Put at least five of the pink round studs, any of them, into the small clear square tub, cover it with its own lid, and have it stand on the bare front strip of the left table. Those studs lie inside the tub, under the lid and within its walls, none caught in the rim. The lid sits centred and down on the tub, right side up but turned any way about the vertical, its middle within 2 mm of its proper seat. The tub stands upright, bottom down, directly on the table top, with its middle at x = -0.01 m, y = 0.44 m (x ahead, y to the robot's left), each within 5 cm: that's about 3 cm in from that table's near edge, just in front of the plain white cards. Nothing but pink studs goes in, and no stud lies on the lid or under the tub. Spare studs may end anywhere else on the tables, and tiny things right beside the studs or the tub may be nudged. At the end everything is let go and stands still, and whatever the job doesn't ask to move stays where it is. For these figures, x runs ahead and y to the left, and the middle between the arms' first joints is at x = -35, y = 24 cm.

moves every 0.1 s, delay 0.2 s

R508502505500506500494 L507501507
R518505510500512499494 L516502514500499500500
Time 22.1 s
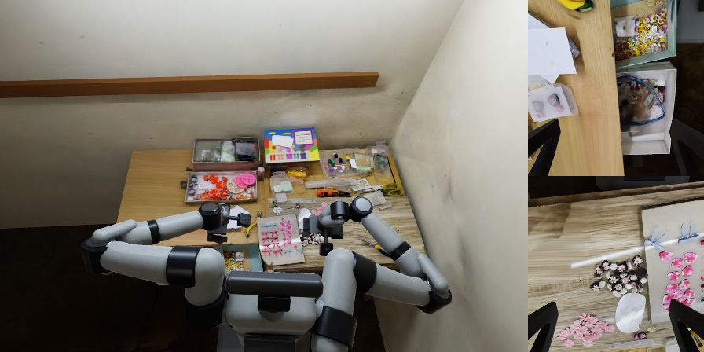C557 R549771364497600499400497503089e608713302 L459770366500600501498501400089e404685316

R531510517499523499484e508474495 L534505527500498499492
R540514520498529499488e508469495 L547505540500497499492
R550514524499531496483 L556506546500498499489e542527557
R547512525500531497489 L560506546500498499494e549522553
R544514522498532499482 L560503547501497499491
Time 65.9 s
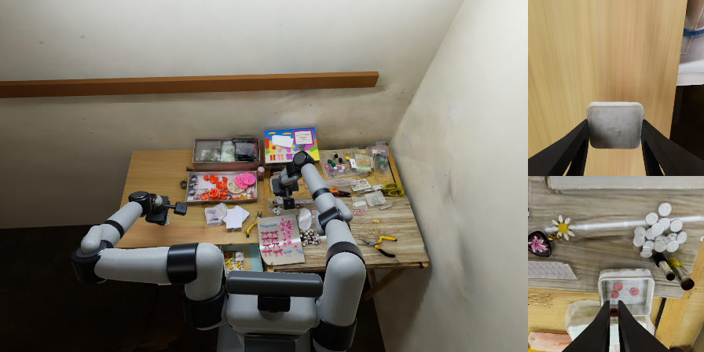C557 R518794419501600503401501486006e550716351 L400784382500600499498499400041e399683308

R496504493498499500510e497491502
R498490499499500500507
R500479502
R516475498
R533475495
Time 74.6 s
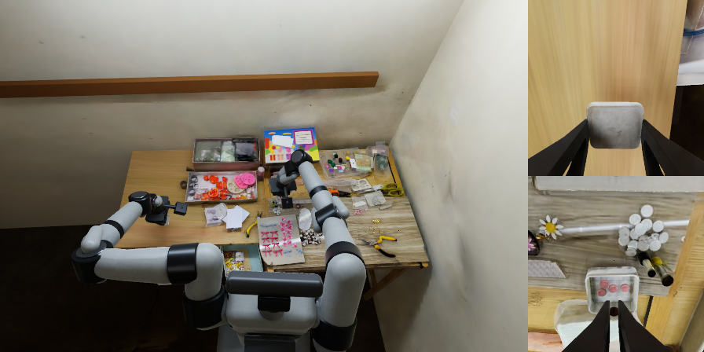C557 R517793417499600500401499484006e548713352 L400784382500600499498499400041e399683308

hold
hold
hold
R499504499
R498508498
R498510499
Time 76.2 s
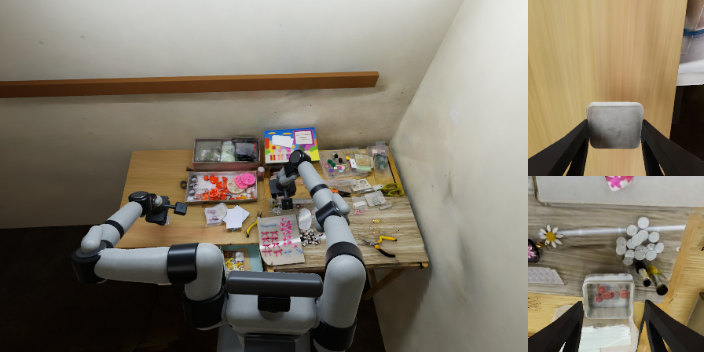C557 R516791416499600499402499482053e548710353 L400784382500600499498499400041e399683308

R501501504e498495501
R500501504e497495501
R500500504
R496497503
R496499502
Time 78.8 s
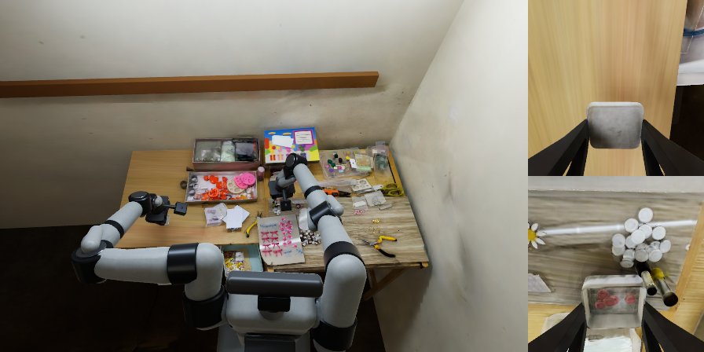C557 R516798418500600501401500484041e544711353 L400784382500600499498499400041e399683308

R496493497499499501494
R498486497499499500505
R504472495
R507458495502502498500
R506466471502502498500
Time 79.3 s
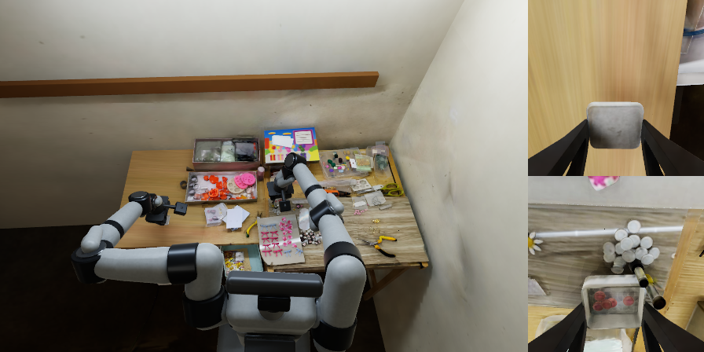C557 R513794414497600497402497482042e548707352 L400784382500600499498499400041e399683308

R505479454503503498500
R493493446502503498500
R480499452502504498500
R456497469502505499500
R439495481502506500500
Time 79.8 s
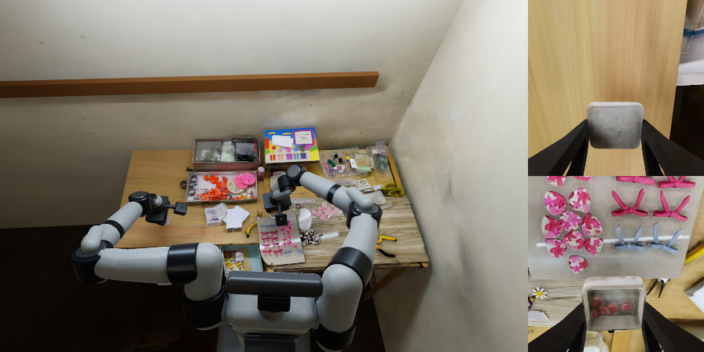C557 R507786390499600498401499485042e565697348 L400784382500600499498499400041e399683308

R431496487502507500500e470522510
R427498481501505501500e465526509
R427501478500505502500
R430498481500505501500
R444501486500506500500
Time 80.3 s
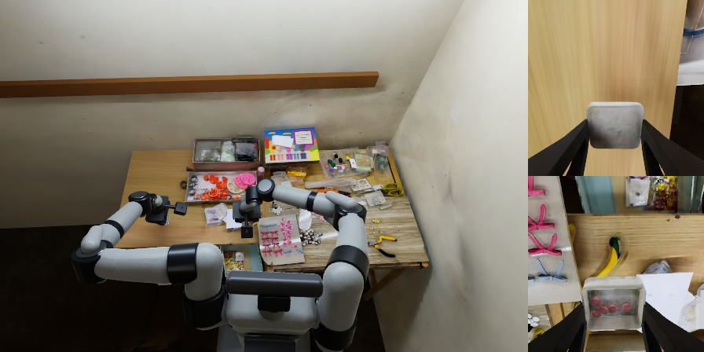C557 R475784381499600500400499495042e554703350 L400784382500600499498499400041e399683308

R456503489500506500500
R469511492501503500500
R475517496
R481523497
R483525498
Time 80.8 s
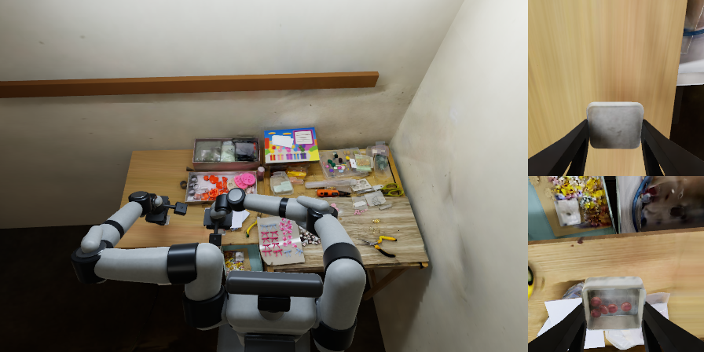C557 R455789375501600499400501501042e538710350 L400784382500600499498499400041e399683308

R490523499
R494521499
R495513501
R496507500
R496503500
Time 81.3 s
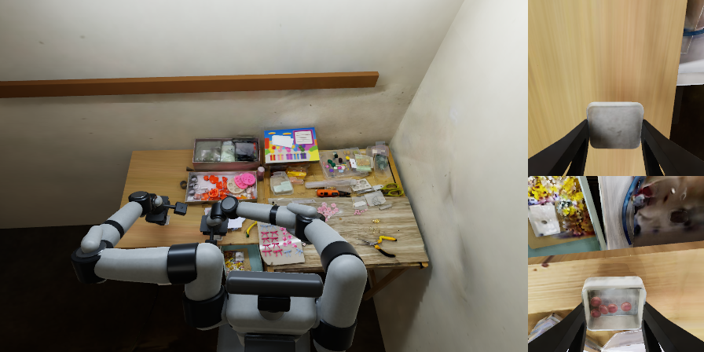C557 R452800375500600500400500504042e532715348 L400784382500600499498499400041e399683308

R496504500
R497503500501499501514
R497500500501499501513
R498499501500499501509
R499500502
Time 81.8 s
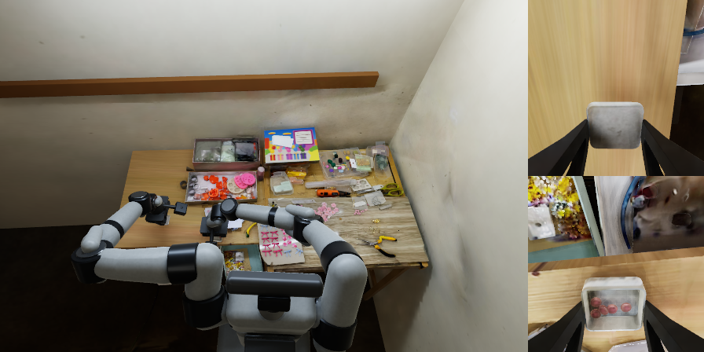C557 R451802375500600500400500503053e531717348 L400784382500600499498499400041e399683308

R498499501
R498499501
R499489502
R500480501
R516467500
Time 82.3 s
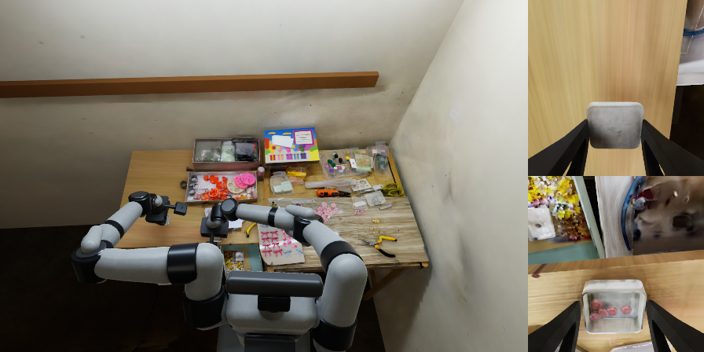C557 R451801374499600499400499502053e534715348 L400784382500600499498499400041e399683308

R534459505
R560472511502504497500e559482504 L511500498
R576487511502504497500e567484497 L521500497
R585498508501504497500 L542500494
R583498506500503497500 L554498494
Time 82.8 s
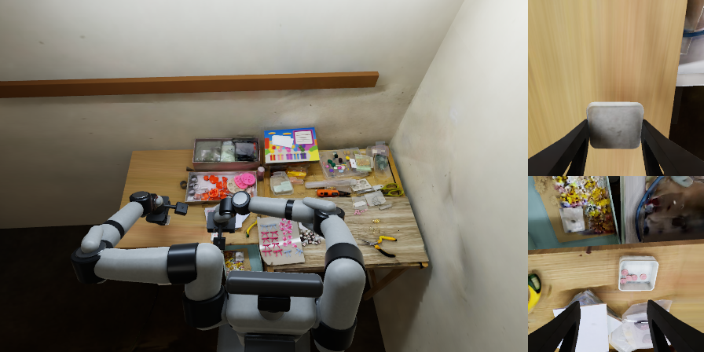C557 R466785373497600500400497499053e551707349 L403785381500600498499498400041e400683308

R577493505 L563497495
R573492503 L563497497502500500500
R557495501e540486479 L563497496
R540497502e527493483 L563498495
R517497502 L551499497
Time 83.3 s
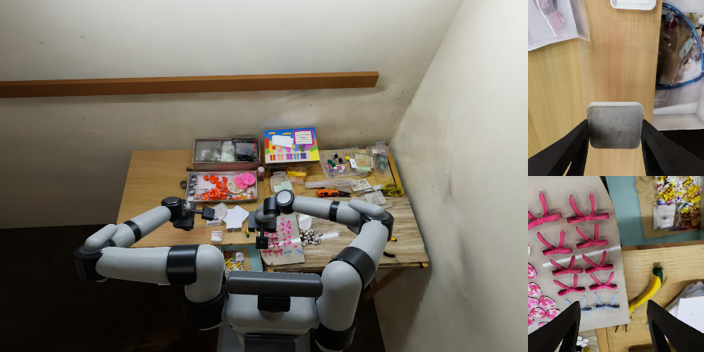C557 R503783373500600500400500502053e576698342 L432784376499600498501498400041e401684311

R507499500 L540500498
L521507500
L510514502
L502514501
L500514498
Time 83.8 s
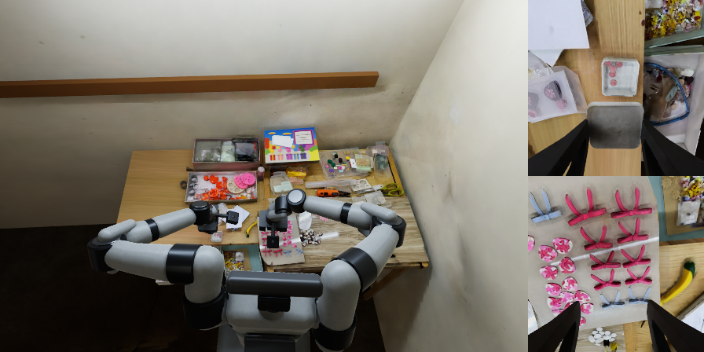C557 R507783374500600500400500503053e581697338 L448786375499600500499500400041e403689317

L501507500
L501504500
hold
hold
hold
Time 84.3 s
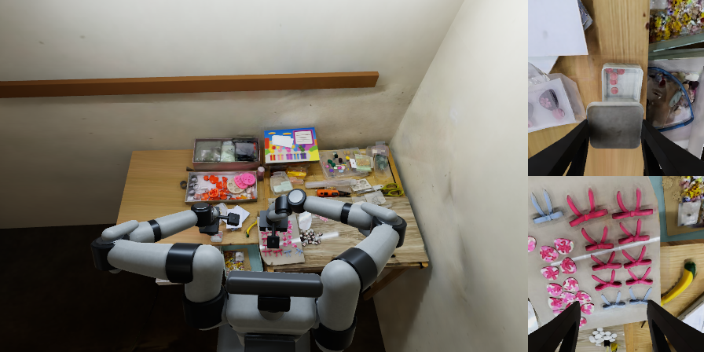C557 R507783374500600500400500502053e581697338 L448789375499600500499500400041e404692318

hold
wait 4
L505506497500501500500
L510512494500503500500
L510516494
L505516497
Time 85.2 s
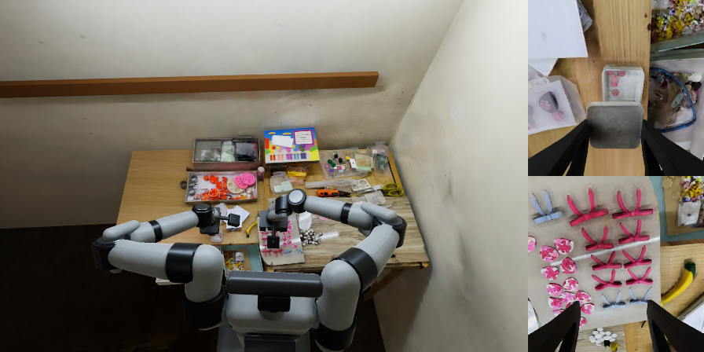C557 R507783374500600500400500502053e581697338 L450792374499600500497500400041e404693318

L501512501
L501509500
L502504501
hold
hold
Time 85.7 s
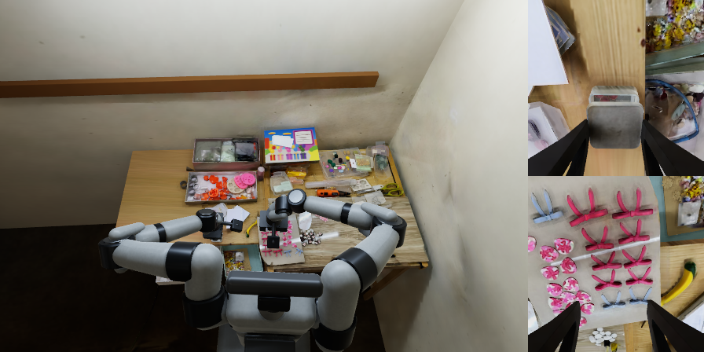C557 R507783374500600500400500502053e581697338 L451797373498600499497499400041e405697320

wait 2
L501501501
L502504501
L502505501
L501504500
L500504500
L500504500
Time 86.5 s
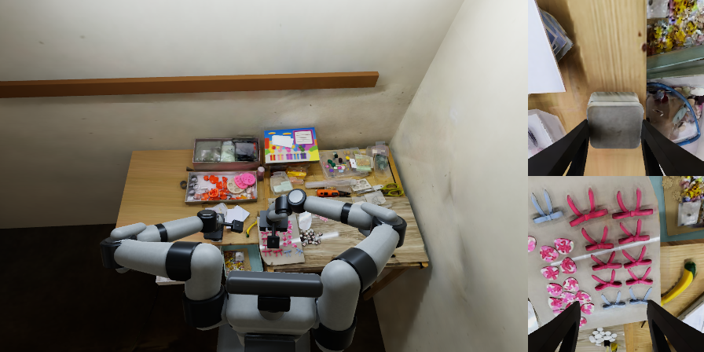C557 R507783374500600500400500502053e581697338 L451799373499600500497499400041e405699320

L501503500
hold
hold
hold
L501500500500501499514
L501500500500501499514
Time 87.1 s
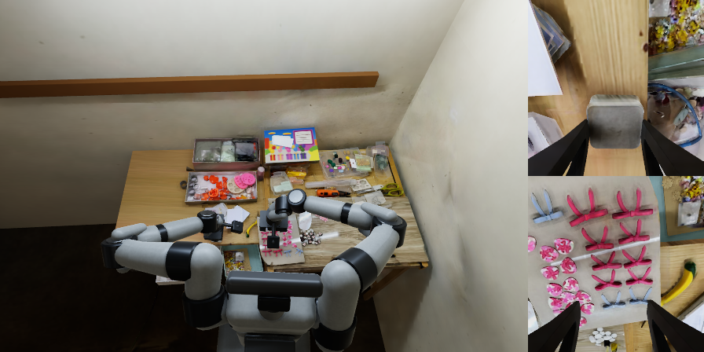C557 R507783374500600500400500502053e581697338 L451800373498600500497500400041e405699320

L499500499500500500509
hold
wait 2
L500493500
L500486500
L500472500
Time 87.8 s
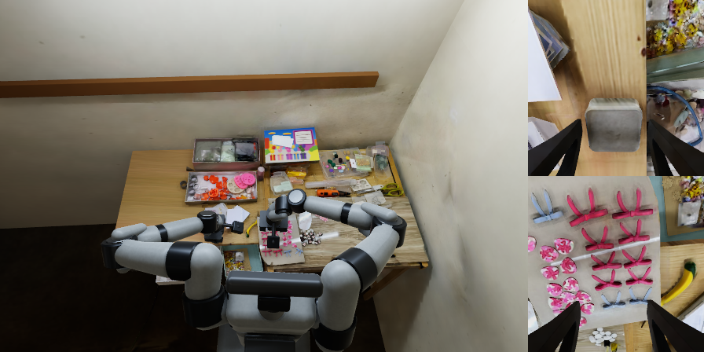C557 R507783374500600500400500502053e581697338 L452800373499600500496500400053e405698320

L499461500
L498466501
L497477500
L498489498
L500496497
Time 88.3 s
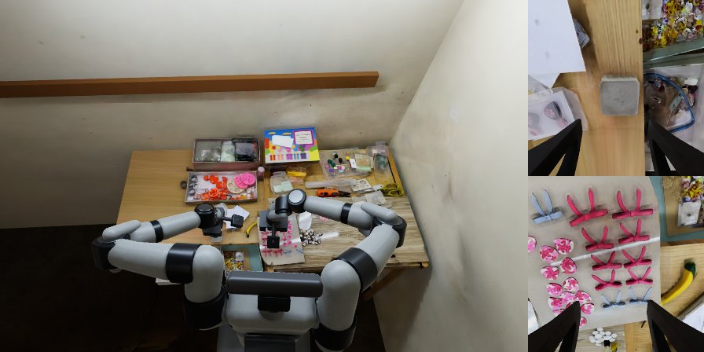C557 R507783374500600500400500502053e581697338 L452786374499600501495501400053e404691318

L500498498
L500498498
L500498498
L501498498
hold
hold
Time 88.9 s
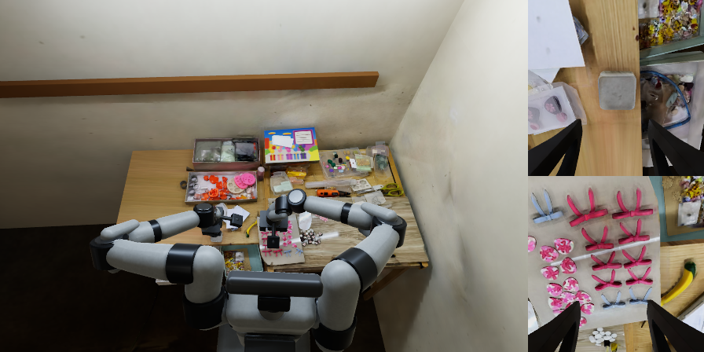C557 R507783374500600500400500502053e581697338 L451785373499600500496500400053e404690317

hold
hold
hold
hold
hold
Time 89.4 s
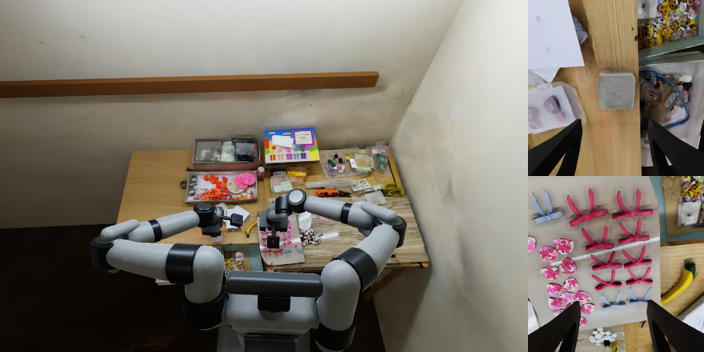C557 R507783374500600500400500502053e581697338 L452785373499600500496500400053e404690317

hold
hold
hold
hold
hold
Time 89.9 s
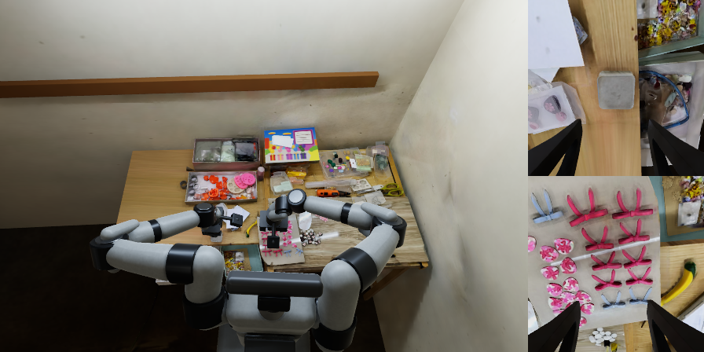C557 R507783374500600500400500502053e581697338 L452785373499600500496500400053e404690317

hold
hold
hold
hold
hold
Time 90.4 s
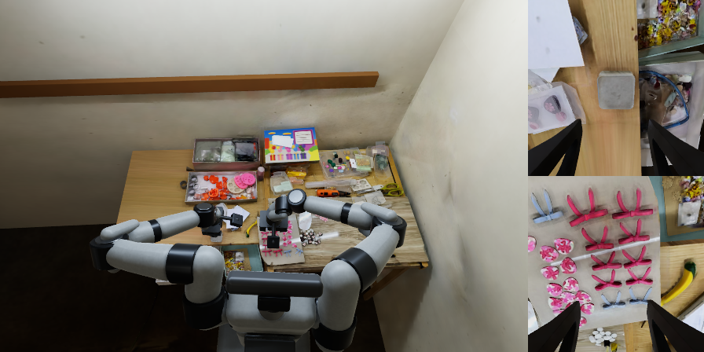C557 R507783374500600500400500502053e581697338 L452785373499600500496500400053e404690317

done
